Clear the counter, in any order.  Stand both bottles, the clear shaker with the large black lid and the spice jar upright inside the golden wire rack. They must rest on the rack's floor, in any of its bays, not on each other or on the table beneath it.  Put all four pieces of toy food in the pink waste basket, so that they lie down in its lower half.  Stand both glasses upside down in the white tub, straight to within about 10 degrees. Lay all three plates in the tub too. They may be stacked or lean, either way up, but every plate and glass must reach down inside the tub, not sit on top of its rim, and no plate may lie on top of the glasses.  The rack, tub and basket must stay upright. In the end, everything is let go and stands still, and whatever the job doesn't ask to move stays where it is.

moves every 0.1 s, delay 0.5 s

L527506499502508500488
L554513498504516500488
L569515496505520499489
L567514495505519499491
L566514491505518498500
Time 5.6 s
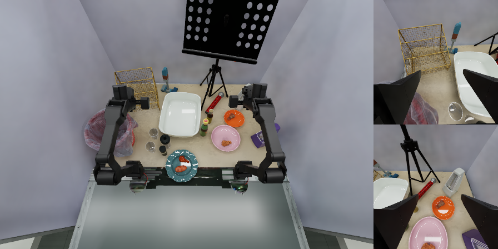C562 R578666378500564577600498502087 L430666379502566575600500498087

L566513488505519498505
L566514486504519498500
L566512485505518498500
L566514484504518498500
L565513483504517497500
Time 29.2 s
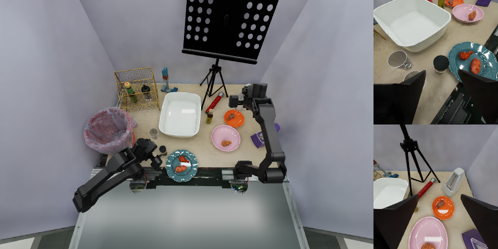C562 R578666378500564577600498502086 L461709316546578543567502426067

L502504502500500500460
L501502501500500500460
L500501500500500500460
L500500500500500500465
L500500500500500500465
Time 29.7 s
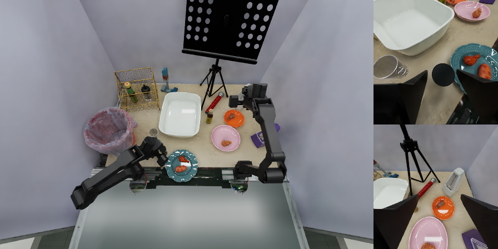C562 R578666378500564577600498502086 L467716322546577544568501426057

L500501500500500500465
hold
hold
hold
hold
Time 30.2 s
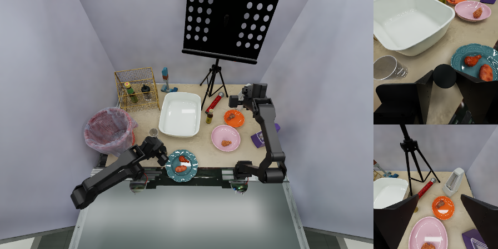C562 R578666378500564577600498502086 L468716322546577544568501426035

L497481507500498501490
L496461514500495500490
L494449528501491499490
L492449538501489499490
L489452548501487500490
L489456551500488500490
L486468556500486500490
L484477559501484500490
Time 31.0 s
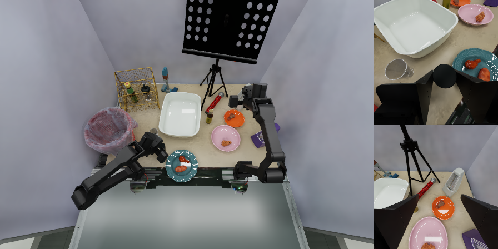C562 R578666378500564577600498502086 L467710325543579544570502428035

L482487563501484500490
L480491566501484499490
L479493566501485499490
L480493566501486499490
L476492565501486500490
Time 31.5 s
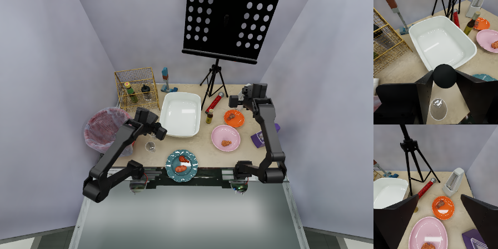C562 R578666378500564577600498502086 L462689348533579552584501445035

L473491564501486500490
L472491559501487500490
L472491556501487500490
L480492542501491500490
L486494528500494500490
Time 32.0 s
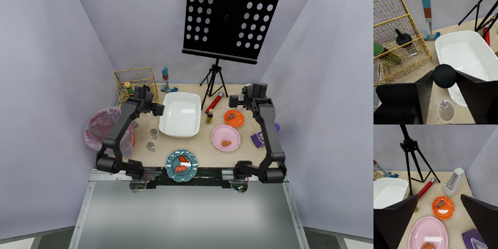C562 R578666378500564577600498502086 L450685384517578560596501472035

L494497513
L498498505
L500498501
hold
hold
